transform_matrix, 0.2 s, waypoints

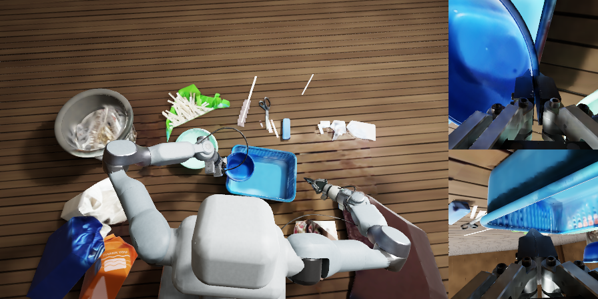R 401 -412 175, 51 65 -56, -74 66 9, 0. L 414 36 218, 5 -35 -93, -12 93 -36, 3. Camera 16 24 1502, 36 2 -93, 8 -100 1
right matrix: -0.432 -0.742 0.512 0.401 -0.369 0.664 0.651 -0.412 -0.823 0.092 -0.561 0.175; gripper: 0.000
left matrix: -0.992 -0.117 0.046 0.414 -0.126 0.927 -0.352 0.036 -0.001 -0.355 -0.935 0.218; gripper: 0.003

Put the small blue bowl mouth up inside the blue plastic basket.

right matrix: -0.433 -0.742 0.512 0.402 -0.370 0.664 0.650 -0.412 -0.822 0.092 -0.562 0.175
left matrix: -0.987 -0.148 0.058 0.416 -0.159 0.923 -0.350 0.009 -0.001 -0.355 -0.935 0.213; gripper: 0.000
